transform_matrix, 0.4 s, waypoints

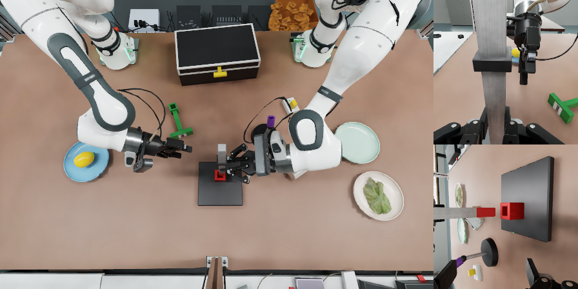R 588 -105 179, 6 82 -57, 1 -57 -82, 89. L 649 33 224, 0 -90 -43, -100 0 0, 23. Camera 820 19 943, -33 -1 -94, 0 100 -1
right matrix: 0.998 0.006 0.060 0.588 -0.046 -0.568 0.822 -0.105 0.039 -0.823 -0.566 0.179; gripper: 0.089
left matrix: 0.004 -1.000 0.001 0.649 -0.427 -0.003 -0.904 0.033 0.904 0.003 -0.427 0.224; gripper: 0.023

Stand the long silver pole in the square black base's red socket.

right matrix: 0.998 0.001 0.057 0.588 -0.046 -0.568 0.822 -0.106 0.033 -0.823 -0.567 0.179
left matrix: 0.016 -1.000 0.002 0.651 -0.424 -0.008 -0.906 0.030 0.906 0.014 -0.424 0.222; gripper: 0.000
